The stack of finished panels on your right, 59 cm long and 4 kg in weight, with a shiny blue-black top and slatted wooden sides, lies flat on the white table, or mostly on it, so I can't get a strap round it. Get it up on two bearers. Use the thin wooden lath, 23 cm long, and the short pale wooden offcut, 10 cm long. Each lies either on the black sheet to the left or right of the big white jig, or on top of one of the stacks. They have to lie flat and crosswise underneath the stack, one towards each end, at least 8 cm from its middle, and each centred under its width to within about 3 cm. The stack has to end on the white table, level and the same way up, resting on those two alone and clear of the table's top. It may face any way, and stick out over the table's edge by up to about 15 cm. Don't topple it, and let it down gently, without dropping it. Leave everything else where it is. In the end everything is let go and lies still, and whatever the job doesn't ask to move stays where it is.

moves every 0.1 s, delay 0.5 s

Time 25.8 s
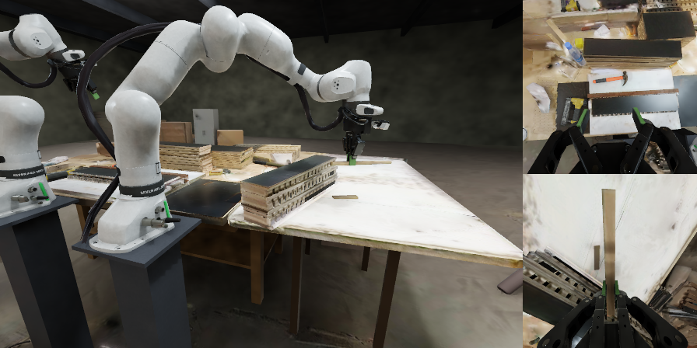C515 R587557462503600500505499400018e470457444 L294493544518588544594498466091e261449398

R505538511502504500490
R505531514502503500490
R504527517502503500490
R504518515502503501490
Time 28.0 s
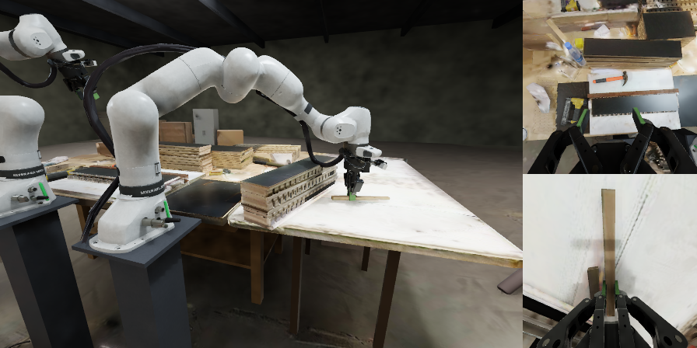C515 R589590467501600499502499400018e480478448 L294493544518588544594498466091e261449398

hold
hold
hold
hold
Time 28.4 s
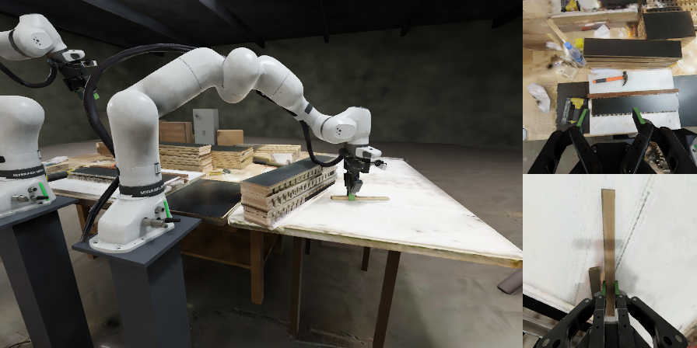C515 R589590467501600500501500400018e480478447 L294493544518588544594498466091e261449398

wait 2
R498499500
R498499500
R498499500
hold
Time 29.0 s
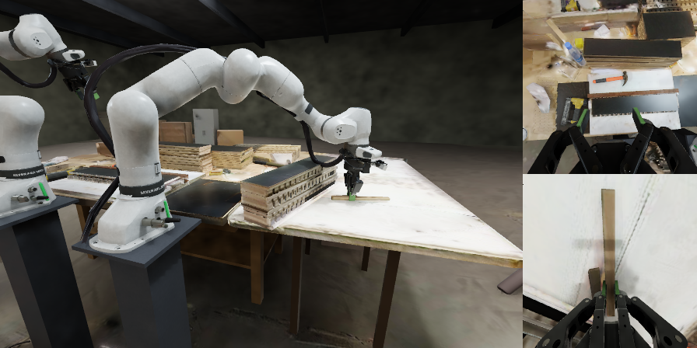C515 R590591468501600500500500400018e480479447 L294493544518588544594498466091e261449398

R493502501
R487505502
R487505507
R487504512
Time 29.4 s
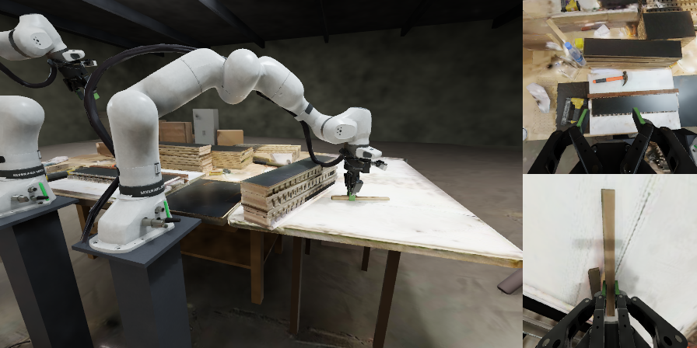C515 R590591468501600500500500400018e480479447 L294493544518588544594498466091e261449398

R490502516
R491501519
R492501519
R494501518
R496501512
R498501506
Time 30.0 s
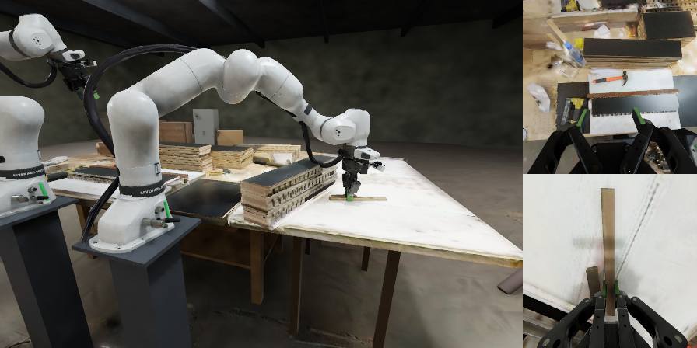C515 R588592471499600501500501400018e480479448 L294493544518588544594498466091e261449398

R502496487
R505490472
R504484447
R501478427
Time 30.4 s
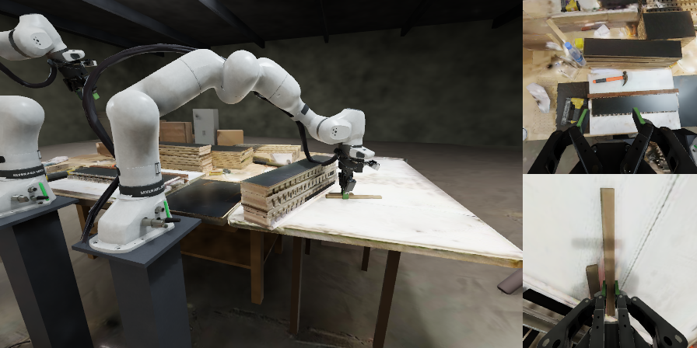C515 R586592477499600501500501400018e479479450 L294493544518588544594498466091e261449398

R486479414
R472481409500497500490
R461486414500496500490
R454489420501496500490
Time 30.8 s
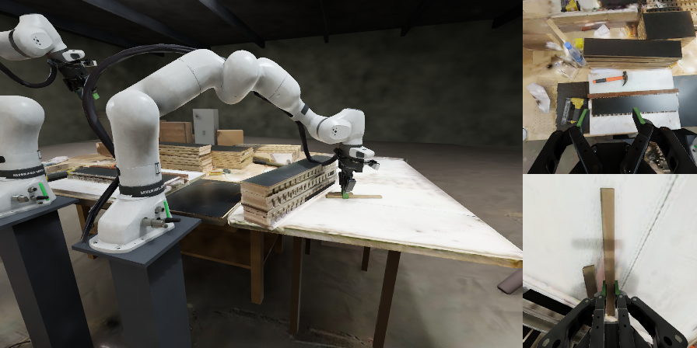C515 R587591473500600500498500400018e479478448 L294493544518588544594498466091e261449398

R455491434501496500490
R459492445501496500490
R467495458501496499490
R474498467501496499490
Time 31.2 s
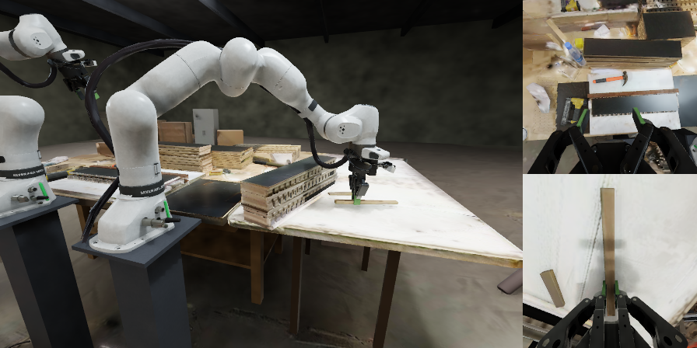C515 R587588446500600499497499400018e480471441 L294493544518588544594498466091e261449398

R481503473501497499490
R486507475501497499490
R490509477501497498490
R493511478501497498490
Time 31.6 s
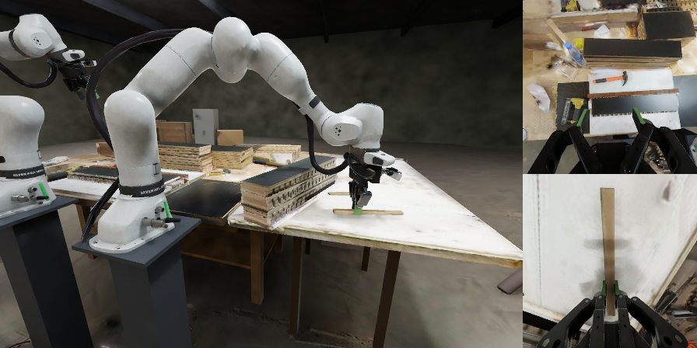C515 R578588427499600499498499400018e478462435 L294493544518588544594498466091e261449398

R495508485501497498490
R496505491501497498490
R495505495500497498490
R495505496500497499490
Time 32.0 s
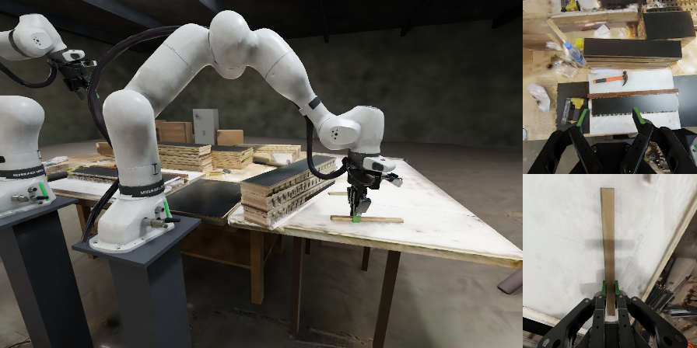C515 R575591419498600499498499400018e477461433 L294493544518588544594498466091e261449398

R495505496500497499490
R495505496500497499490
R495505496500497499490
R495505496500497499490
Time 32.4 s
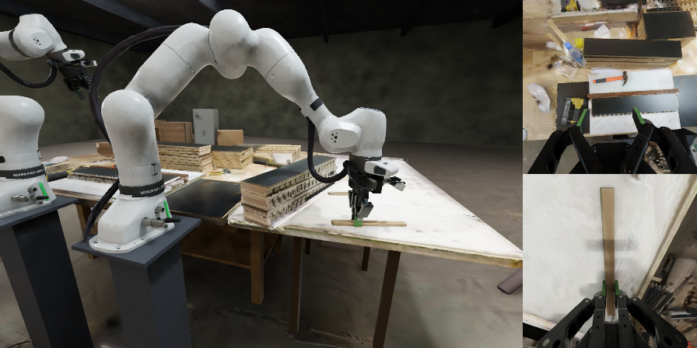C515 R575591416499600500498500400018e478461431 L294493544518588544594498466091e261449398

R497503498500497499530
R500502500500497499530
R500502500500497499529
R500501499500498499520
R500485497500498499515
R501469497500498498506
R494444494501502500517
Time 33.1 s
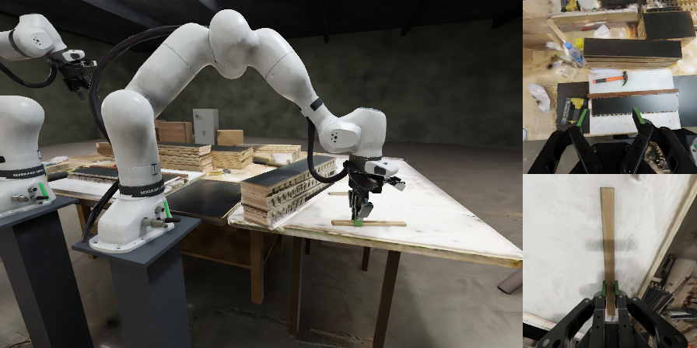C515 R575591417499600500499500400028e478461431 L294493544518588544594498466091e261449398

R485423490502507503512
R464430480504518508517
R447446473506527512508
R433467468507533516513
